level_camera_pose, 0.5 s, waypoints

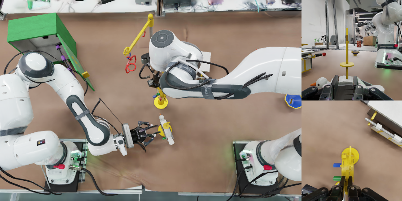R 33 805 344, 2 100 -1, 93 -1 36, 6. L 11 948 157, 96 2 28, 28 0 -96, 28. Camera 1051, -2 95 32, 100 2 0
R508701336502600499593499536006 L503737289596502528528500404028

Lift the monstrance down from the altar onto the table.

R508702336501600499593500536000
